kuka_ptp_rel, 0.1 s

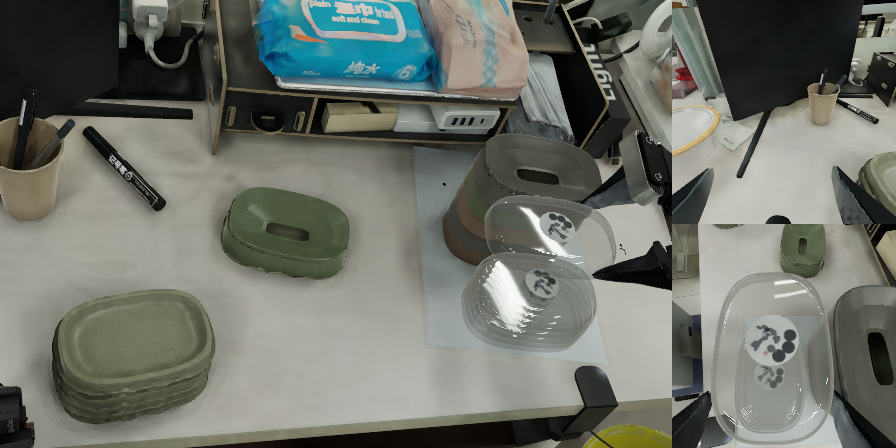R joints -21 107 88 -77 -44 -103, 354 -305 148, 14 67 -73, 98 -18 3, 84. L joints 1 2 1 -5 -6 2, 244 329 142, 98 13 -13, 12 -99 -4, 88. Camera -105 192 772, 59 -27 -76, -17 -96 21

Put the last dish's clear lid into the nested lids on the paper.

R: PTP_REL {A1 -0.45, A2 0.05, A3 -0.72, A4 0.58, A5 0.09, A6 -0.41}
R: GRIP(72.6)
